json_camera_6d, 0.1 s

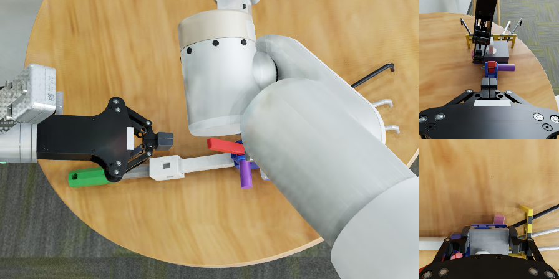R 76 -20 710, 27 11 96, 96 -14 -25, 47. L -52 2 684, 96 4 29, 6 95 -32, 0. Camera 715, -29 -29 -91
{"right": {"position": [0.076, -0.020, 0.710], "rotation": [-0.111, -0.984, 0.140, 0.957, -0.144, -0.252], "gripper": 0.047}, "left": {"position": [-0.052, 0.002, 0.684], "rotation": [0.291, -0.319, -0.902, 0.058, 0.947, -0.316], "gripper": 0.000}}

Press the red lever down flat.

{"right": {"position": [0.076, -0.020, 0.710], "rotation": [-0.112, -0.984, 0.139, 0.957, -0.145, -0.251], "gripper": 0.002}, "left": {"position": [-0.031, 0.001, 0.676], "rotation": [0.285, -0.317, -0.905, 0.050, 0.948, -0.316], "gripper": 0.000}}
